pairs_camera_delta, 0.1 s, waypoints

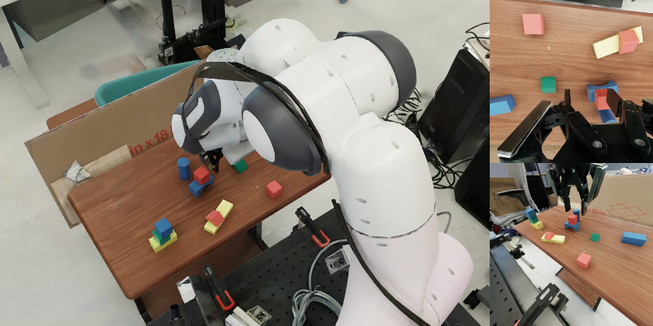R -49 -2 1287, -4 57 82, -77 51 -39, 55. Camera 1146, 0 -59 -81

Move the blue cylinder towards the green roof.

position x=-106 y=-18 z=+30 rotation rx=-1.2 ry=+2.1 rz=-1.4 grip=+8
